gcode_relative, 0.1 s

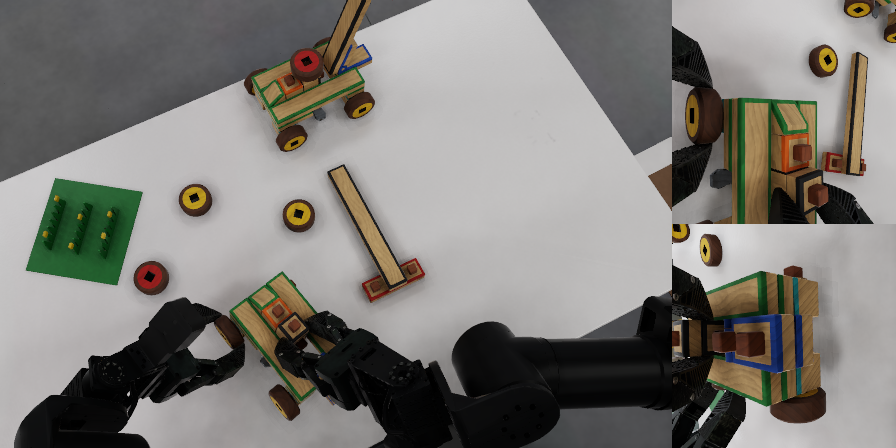R 369 -14 107, 63 34 -70, -26 94 22, 31. L 417 71 57, 16 -59 -79, -97 -24 -2, 51. Camera 221 -8 1004, 28 -13 -95, -43 -90 0

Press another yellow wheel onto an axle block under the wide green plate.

T1 G91 G1 X0.3 Y-0.4 Z-0.2 A0.0 B0.0 C0.0 S0.0
T2 G91 G1 X0.7 Y-2.2 Z-0.4 A0.0 B0.0 C0.0 S10.1
